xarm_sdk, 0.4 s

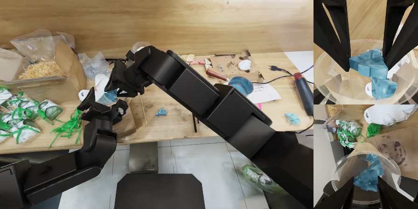R 480 166 234, -7 76 -64, 6 -64 -77, 38. L 483 203 203, 99 14 -5, 6 -64 -77, 85. Base. Camera 219 28 594, 51 0 -86, 0 -100 1
right.set_servo_cartesian([479.9, 166.4, 234.0, -129.8, 0.1, 5.2])
right.set_gripper_position(320)
left.set_servo_cartesian([482.8, 202.8, 202.8, -93.4, -39.9, -79.5])
left.set_gripper_position(720)
base.move(0.0, 0.0, 0.0)

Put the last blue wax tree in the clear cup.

right.set_servo_cartesian([476.0, 159.0, 234.5, -130.4, 1.2, 5.6])
right.set_gripper_position(558)
left.set_servo_cartesian([482.8, 202.4, 202.5, -93.5, -39.7, -79.5])
left.set_gripper_position(672)
